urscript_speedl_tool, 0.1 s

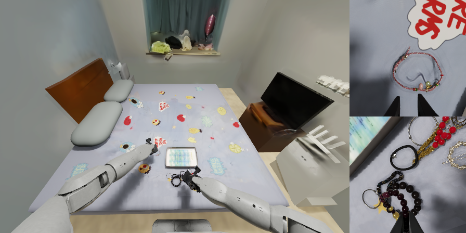R 89 898 247, -18 91 37, 70 38 -60, 5. L -201 922 481, -3 93 37, 93 -11 36, 17. Base. Camera 1022, 0 70 71, 100 0 0

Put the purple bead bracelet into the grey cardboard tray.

speedl(in_tool([0.065, -0.012, 0.029, -0.13, -0.04, -0.44]), a=5) # right
rq_move(255) # right
speedl(in_tool([0.000, 0.000, 0.000, 0.00, 0.00, 0.00]), a=5) # left
rq_move(205) # left
set_base([0.000, 0.000, 0.00])
